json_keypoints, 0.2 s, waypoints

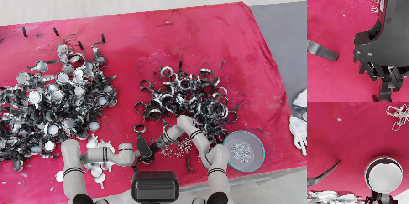R 252 44 77, -38 67 -64, -88 -48 1, 11. L 230 87 32, 3 -4 -100, -88 -47 -1, 17. Camera -5 2 1340, 42 -2 -91, -2 -100 1
{"right": {"points": [297.4, -37.0, 153.4, 265.9, 51.0, 76.5, 238.7, 36.1, 76.9]}, "left": {"points": [226.7, 91.2, 152.2, 213.3, 78.1, 32.2, 246.2, 95.5, 32.4]}}

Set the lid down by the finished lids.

{"right": {"points": [297.0, -36.6, 150.2, 260.1, 49.3, 74.4, 242.5, 39.7, 74.7]}, "left": {"points": [226.1, 91.3, 152.0, 220.2, 82.2, 32.0, 237.9, 91.6, 32.1]}}
